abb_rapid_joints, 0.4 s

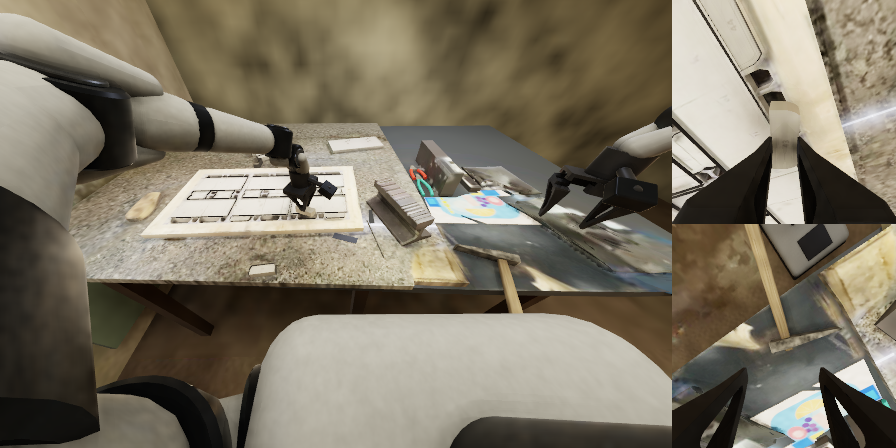R joints -98 71 -97 -62 8 -77 -76, 346 -420 195, -13 9 -99, 58 82 0, 64. L joints -88 35 -92 -77 11 8 -63, 535 161 68, 1 1 -100, -92 39 -1, 22. Torso joints 694. Base. Camera 63 59 468, 70 0 -72, -1 -100 0
T_ROB_R: MoveAbsJ [-98.1,71.2,-96.9,-61.6,7.9,-76.9,-75.9], vmax, fine, tool0;
T_ROB_R: g_MoveTo 64.1;
T_ROB_L: MoveAbsJ [-87.7,34.9,-92.1,-77.3,11.0,7.8,-63.4], vmax, fine, tool0;
T_ROB_L: g_MoveTo 21.9;
Set_torso [693.7];
Set_base [0.0,0.0,0.0];

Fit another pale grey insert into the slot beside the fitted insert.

T_ROB_R: g_MoveTo 65.2;
T_ROB_L: MoveAbsJ [-86.6,33.0,-91.3,-77.4,18.7,24.5,-61.5], vmax, fine, tool0;
T_ROB_L: g_MoveTo 11.8;
Set_base [-0.1,-0.1,0.0];
